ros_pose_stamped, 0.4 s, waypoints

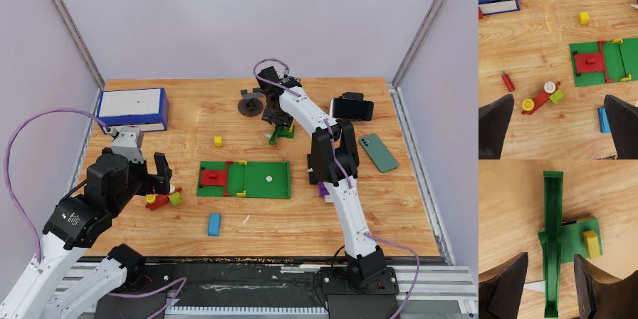R 510 -110 50, 46 -19 -87, -37 -93 1, 46. L 206 233 257, 87 -18 -46, -16 -98 7, 90. Camera -196 -4 958, 52 2 -85, 1 -100 -2
right_pose: {position: {x: 0.5101, y: -0.1104, z: 0.0500}, orientation: {x: 0.949, y: -0.182, z: 0.252, w: 0.051}}
right_gripper: {position: 0.0464}
left_pose: {position: {x: 0.2060, y: 0.2328, z: 0.2570}, orientation: {x: 0.852, y: -0.050, z: 0.516, w: 0.074}}
left_gripper: {position: 0.0904}

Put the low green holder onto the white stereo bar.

right_pose: {position: {x: 0.5102, y: -0.1115, z: 0.0503}, orientation: {x: 0.950, y: -0.186, z: 0.247, w: 0.049}}
right_gripper: {position: 0.0034}
left_pose: {position: {x: 0.2060, y: 0.2326, z: 0.2573}, orientation: {x: 0.852, y: -0.050, z: 0.516, w: 0.074}}
